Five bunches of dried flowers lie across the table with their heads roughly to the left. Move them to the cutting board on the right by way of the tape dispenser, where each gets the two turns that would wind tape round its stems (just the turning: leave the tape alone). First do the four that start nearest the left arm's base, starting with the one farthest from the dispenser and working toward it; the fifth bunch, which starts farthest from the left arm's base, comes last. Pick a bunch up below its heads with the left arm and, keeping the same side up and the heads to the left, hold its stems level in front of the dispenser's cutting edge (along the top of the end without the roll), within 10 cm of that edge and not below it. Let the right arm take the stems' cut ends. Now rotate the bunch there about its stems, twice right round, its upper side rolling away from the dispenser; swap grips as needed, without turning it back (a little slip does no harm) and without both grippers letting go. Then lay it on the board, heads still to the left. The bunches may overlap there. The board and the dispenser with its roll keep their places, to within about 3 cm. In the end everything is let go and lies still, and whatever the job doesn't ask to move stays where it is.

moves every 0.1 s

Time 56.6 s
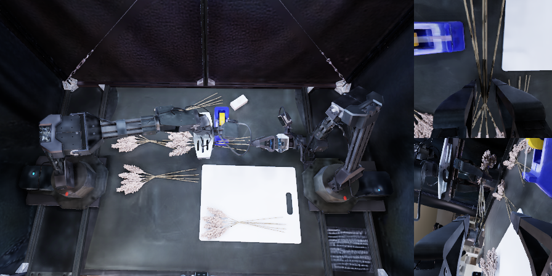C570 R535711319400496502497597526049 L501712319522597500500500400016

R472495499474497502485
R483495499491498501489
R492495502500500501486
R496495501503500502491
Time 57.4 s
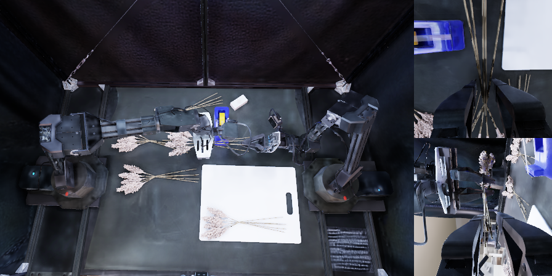C570 R529710319400495501496599509009 L500712319522598500500500400016

R499499499502499501485
hold
hold
hold
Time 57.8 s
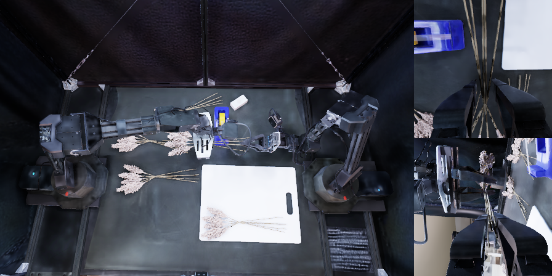C570 R529709319400495501495599510004 L500712319521598500500500400016

L500500501500500499540
R500500499502500500497 L500500500500500499540
R500501499509501499497 L500499500500500500532
R500500500516501499497 L498501499500500501512
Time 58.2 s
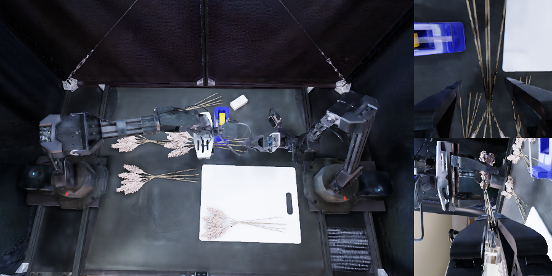C570 R529709319400495500495599515004 L501712319523597501500500400054

R501500500554504499497 L498500500
R501499502560504500497
R501498502578505500497
R501498503566505500497
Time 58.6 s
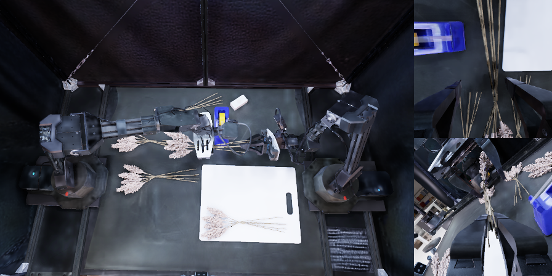C570 R528710318400495499497553584004 L501712319522597500500500400055

R502498504579506500497
R502497505565505500497
R501497504577506500497
R502498504564505500497
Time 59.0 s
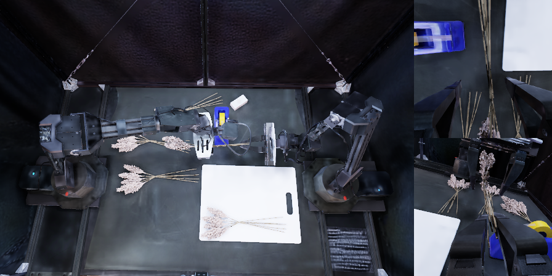C570 R528710318400495499501461592004 L500712319522598500501500400055

R502498504577506500497 L500498500500500497500
R502499502564505500497 L500498500500500497500
R502499501576506500497 L501496500500500494500
R503499501563505500497 L501497500499500496500
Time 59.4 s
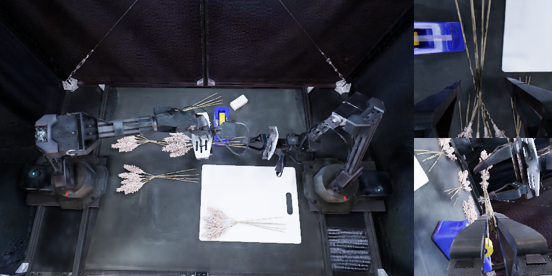C570 R528710319400494500506402520004 L500712319526597501501500400055

R502499499544503499497 L501497501500500496496
R502499499528503499497 L501499501500501497500
R503500499514502499497
R503500499504501499497
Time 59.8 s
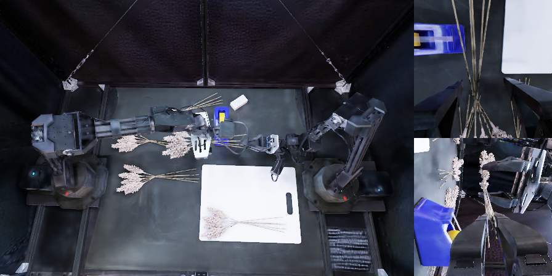C570 R528709319400494500506402483004 L500712319528596500502500400052

R503500499
R503500499
R503500499
R503500499
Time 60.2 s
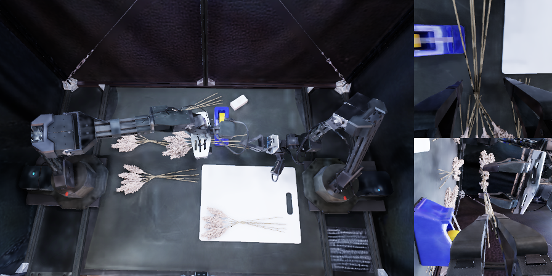C570 R528709319400494500505402482004 L501711319529596500501500400052

R502500500
hold
hold
hold
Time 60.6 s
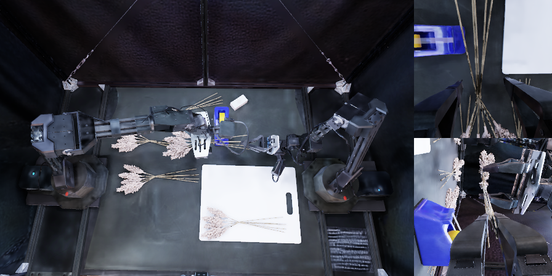C570 R528709319400495500505402483004 L501711319529596500501500400052

hold
hold
L500500500500500500460
L500500500500500500460
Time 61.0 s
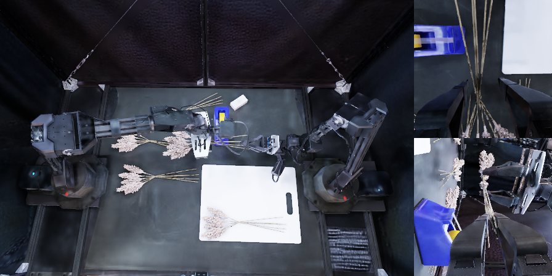C570 R528709318400495500505401484004 L501711319529596500501500400030

L500500499500500500463
R501500502 L500500497500500500480
R501500502 L500500497500500500480
R501500502 L500500498500500501480
R501500502499501501540 L499501497
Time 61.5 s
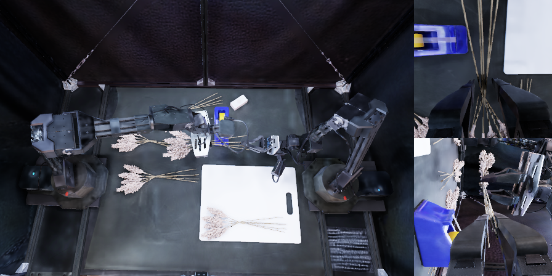C570 R529709318400495500505401484009 L500711320529596500501500400021

R501500502499501501540 L500500497
R509502500498500500540 L501500498
R516503497498499499522
R530503498485499500508 L501499491
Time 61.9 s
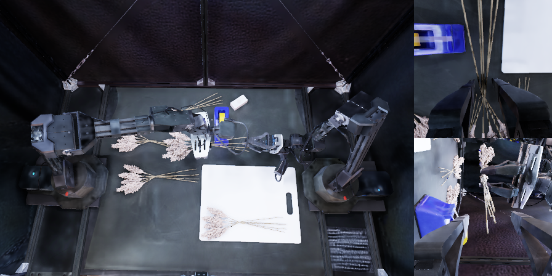C570 R533709319400495501505401488054 L500712319528596500501500400021

R539503497473497501500 L502500480500501499490
R528502497475497501500 L512499456499502498490
R513501496482498500500 L520499438499502498490
R502501491478496500500 L537501430498502498490
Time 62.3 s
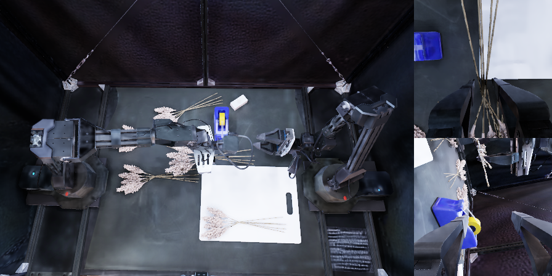C570 R542710321400494503506401516054 L505711303530595499501498400021

R500501493471496499500 L551505431498503498490
R500501494458496499500 L563511442498502498490
R501501495449496499500 L570516450499502498490
R501500497445497500500 L570528461499501498490
